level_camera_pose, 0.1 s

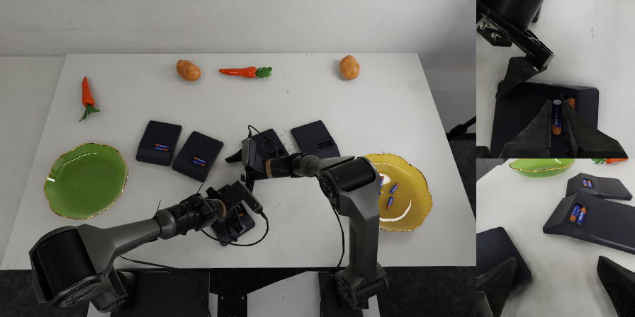R -27 835 315, -90 44 4, 6 3 100, 94. L -5 800 198, 35 90 26, 62 -2 -79, 9. Camera 857, 0 91 41, 100 0 0
R493709329410544504506503600094 L499700299535590526562498421009

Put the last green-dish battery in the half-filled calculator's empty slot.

R495713328412548504505502600094 L500698299538588527562498421000
